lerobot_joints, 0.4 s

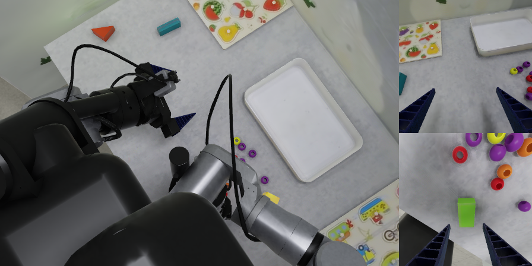R joints -76 -11 90 -101 -71 87 -32, 138 8 42, -10 -13 -99, 79 -61 0, 55. L joints 46 26 -5 -139 17 29 91, 256 263 104, 80 -11 -59, -17 -99 -4, 103. Camera 133 14 1114, 10 15 -98, 83 -56 0
{"right_j1.pos": -75.6, "right_j2.pos": -11.4, "right_j3.pos": 89.9, "right_j4.pos": -101.3, "right_j5.pos": -70.6, "right_j6.pos": 86.8, "right_j7.pos": -32.1, "right_grip.pos": 54, "left_j1.pos": 46.2, "left_j2.pos": 25.6, "left_j3.pos": -4.7, "left_j4.pos": -139.1, "left_j5.pos": 17.1, "left_j6.pos": 28.6, "left_j7.pos": 90.6, "left_grip.pos": 100}

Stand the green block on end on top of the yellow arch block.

{"right_j1.pos": -72.8, "right_j2.pos": -10.8, "right_j3.pos": 93.1, "right_j4.pos": -98.3, "right_j5.pos": -67.8, "right_j6.pos": 83.9, "right_j7.pos": -32.7, "right_grip.pos": 54, "left_j1.pos": 46.2, "left_j2.pos": 25.6, "left_j3.pos": -4.7, "left_j4.pos": -139.1, "left_j5.pos": 17.1, "left_j6.pos": 28.6, "left_j7.pos": 90.6, "left_grip.pos": 100}
